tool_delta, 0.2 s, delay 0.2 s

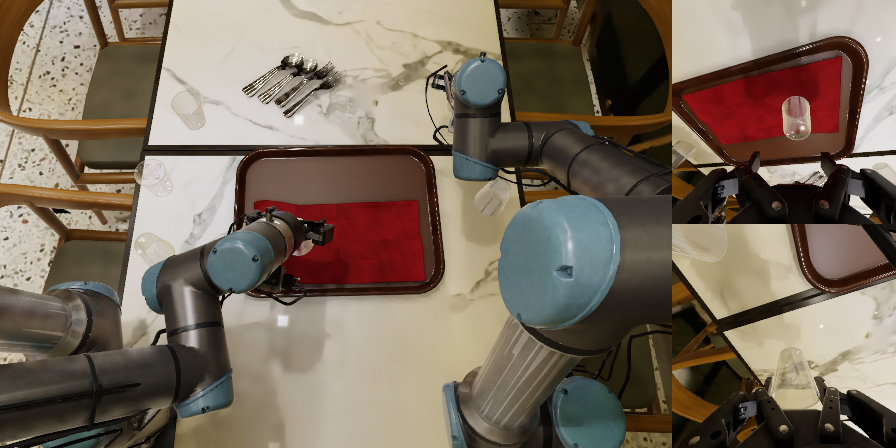R 276 857 624, 17 82 55, -96 0 29, 65. L -68 841 321, 18 83 52, -97 7 23, 87. Camera 978, 0 94 35, 100 0 0

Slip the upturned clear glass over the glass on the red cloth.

R501500501500500500460 L410422510533518425501
